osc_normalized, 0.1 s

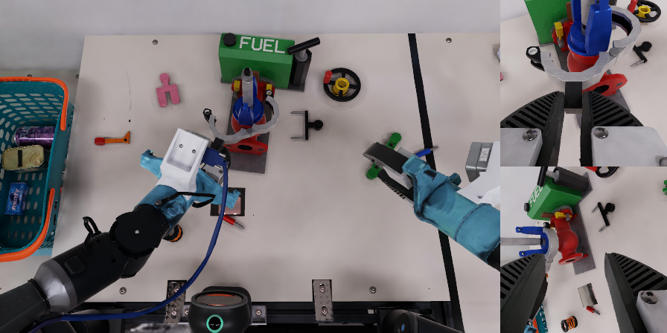R 259 -210 198, 68 45 -59, -30 -57 -77, 53. L 308 54 123, 72 -34 -61, -44 -90 -1, 16. Camera 106 -15 709, 28 1 -96, 0 -100 -1

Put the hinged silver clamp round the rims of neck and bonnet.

[0.000, 0.000, 0.000, 0.000, 0.000, 0.000, -0.13, 0.002, -0.005, -0.024, 0.004, 0.005, -0.004, 1.00]
